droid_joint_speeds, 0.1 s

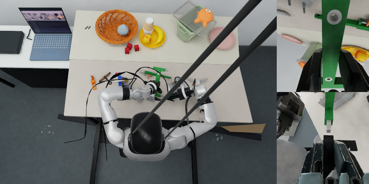R joints -54 -72 40 12 67 66 73, 239 -134 107, -15 84 -52, 47 -41 -78, 14. L joints -109 37 -96 -13 36 5 -46, 325 -72 125, 60 -44 -67, 33 90 -29, 20. Camera -37 39 1046, 31 0 -95, 1 -100 1

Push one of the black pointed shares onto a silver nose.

[0.00, -0.01, -0.01, -0.01, 0.01, 0.01, -0.01, 1.00, 0.00, 0.00, 0.00, 0.00, 0.00, 0.00, 0.00, 1.00]
